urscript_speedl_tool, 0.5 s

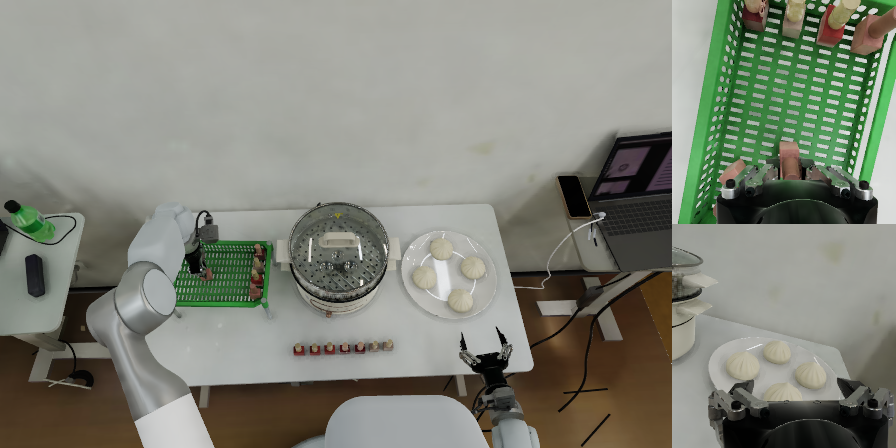R 409 1174 326, -1 32 95, 96 -25 10, 90. L -376 1198 503, 0 100 0, 17 0 -98, 21. Camera 1348, 1 87 49, 100 -1 0

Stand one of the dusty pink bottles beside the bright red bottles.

speedl(in_tool([0.000, 0.000, 0.000, 0.00, 0.00, 0.00]), a=5) # right
rq_move(0) # right
speedl(in_tool([0.001, 0.000, -0.059, 0.00, -0.02, 0.00]), a=5) # left
rq_move(209) # left
